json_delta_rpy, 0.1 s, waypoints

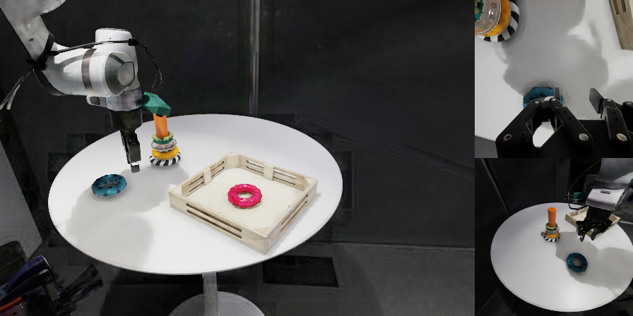R 496 247 95, -4 1 -100, -30 -95 0, 51. Camera 179 -485 531, 61 62 -49, 71 -70 0

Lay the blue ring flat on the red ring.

{"arm": {"position": {"x": -55.3, "y": 38.8, "z": -8.7}, "rotation": {"roll": -0.4, "pitch": -1.9, "yaw": -1.3}, "grip": 0.57}}
